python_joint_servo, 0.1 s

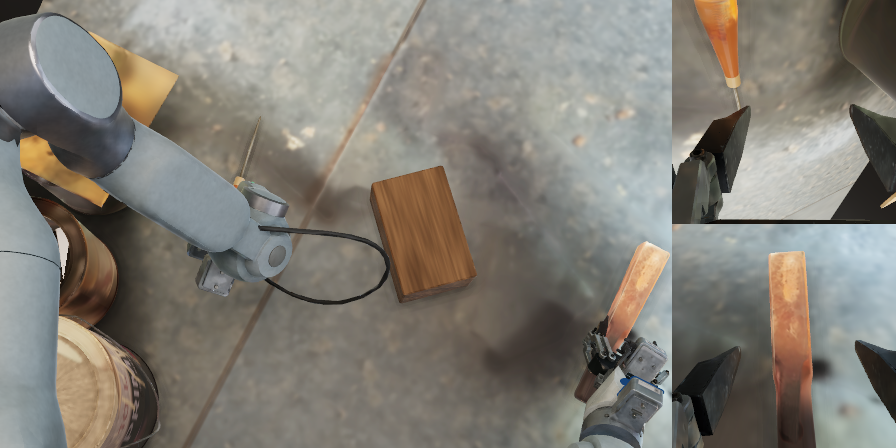R joints -84 66 23 88 33 -11 15, 417 -363 85, 75 -16 -64, -20 -98 0, 76. L joints -22 -67 122 -96 38 16 58, 420 296 135, 35 43 -83, -7 90 43, 64. Camera 136 3 1329, 24 8 -97, 31 -95 0
right.servo_j([-1.469, 1.159, 0.396, 1.533, 0.572, -0.193, 0.269])
right.gripper.move(0.076)
left.servo_j([-0.389, -1.174, 2.124, -1.675, 0.661, 0.274, 1.011])
left.gripper.move(0.064)

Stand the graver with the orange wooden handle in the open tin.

right.gripper.move(0.077)
left.servo_j([-0.338, -1.155, 2.128, -1.685, 0.710, 0.351, 0.963])
left.gripper.move(0.065)
